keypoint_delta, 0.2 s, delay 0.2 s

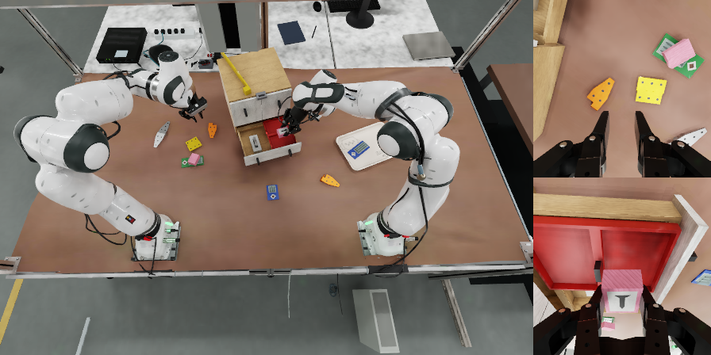R 70 1051 730, -48 86 -17, 33 0 -94, 41. L -344 970 754, 1 100 2, -77 2 -64, 29. Camera 1192, -2 91 41, 100 2 0

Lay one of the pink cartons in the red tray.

R501512484513500468485499542 L500500500503499503496500497
